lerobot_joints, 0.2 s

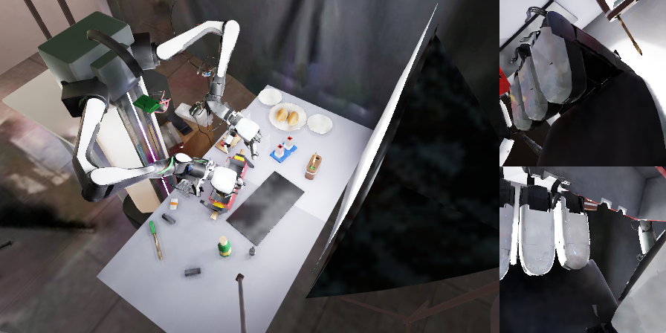R joints -32 -72 46 -104 -42 58, 387 -22 52, -12 62 -77, -99 -17 3, 92, tips 27 130 74, 29 8 81, 22 74 4, 40 70 -7, 51 71 -24. L joints 51 -56 34 -70 -70 95, 365 132 66, 15 -77 -61, 98 19 1, 92, tips 28 -126 86, 30 -8 90, 20 -70 21, 33 -71 6, 48 -69 -7. Camera 799 -554 1161, -28 49 -83, 87 50 0
{"right_j1.pos": -31.8, "right_j2.pos": -71.9, "right_j3.pos": 46.1, "right_j4.pos": -103.6, "right_j5.pos": -42.3, "right_j6.pos": 58.4, "right_grip.pos": 94, "right_thumb_x.pos": 27.0, "right_thumb_y.pos": 129.7, "right_thumb_z.pos": 73.7, "right_index_x.pos": 28.9, "right_index_y.pos": 8.2, "right_index_z.pos": 81.1, "right_middle_x.pos": 22.3, "right_middle_y.pos": 74.3, "right_middle_z.pos": 4.5, "right_ring_x.pos": 39.7, "right_ring_y.pos": 70.2, "right_ring_z.pos": -7.0, "right_little_x.pos": 51.3, "right_little_y.pos": 71.3, "right_little_z.pos": -23.7, "left_j1.pos": 50.5, "left_j2.pos": -56.3, "left_j3.pos": 34.0, "left_j4.pos": -69.6, "left_j5.pos": -69.9, "left_j6.pos": 95.0, "left_grip.pos": 92, "left_thumb_x.pos": 28.3, "left_thumb_y.pos": -126.4, "left_thumb_z.pos": 85.6, "left_index_x.pos": 30.3, "left_index_y.pos": -7.5, "left_index_z.pos": 89.8, "left_middle_x.pos": 19.6, "left_middle_y.pos": -69.9, "left_middle_z.pos": 20.8, "left_ring_x.pos": 32.8, "left_ring_y.pos": -70.7, "left_ring_z.pos": 6.2, "left_little_x.pos": 47.8, "left_little_y.pos": -69.3, "left_little_z.pos": -7.2}

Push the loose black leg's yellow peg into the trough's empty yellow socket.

{"right_j1.pos": -25.4, "right_j2.pos": -65.2, "right_j3.pos": 41.8, "right_j4.pos": -96.9, "right_j5.pos": -38.8, "right_j6.pos": 51.4, "right_grip.pos": 100, "right_thumb_x.pos": 27.1, "right_thumb_y.pos": 129.6, "right_thumb_z.pos": 73.7, "right_index_x.pos": 29.1, "right_index_y.pos": 8.7, "right_index_z.pos": 81.1, "right_middle_x.pos": 22.3, "right_middle_y.pos": 74.3, "right_middle_z.pos": 4.5, "right_ring_x.pos": 39.7, "right_ring_y.pos": 70.2, "right_ring_z.pos": -7.0, "right_little_x.pos": 51.3, "right_little_y.pos": 71.3, "right_little_z.pos": -23.7, "left_j1.pos": 49.3, "left_j2.pos": -48.4, "left_j3.pos": 29.9, "left_j4.pos": -70.4, "left_j5.pos": -66.5, "left_j6.pos": 96.9, "left_grip.pos": 98, "left_thumb_x.pos": 28.3, "left_thumb_y.pos": -126.4, "left_thumb_z.pos": 85.6, "left_index_x.pos": 30.4, "left_index_y.pos": -8.1, "left_index_z.pos": 89.8, "left_middle_x.pos": 19.6, "left_middle_y.pos": -69.9, "left_middle_z.pos": 20.8, "left_ring_x.pos": 32.8, "left_ring_y.pos": -70.7, "left_ring_z.pos": 6.2, "left_little_x.pos": 47.8, "left_little_y.pos": -69.3, "left_little_z.pos": -7.2}
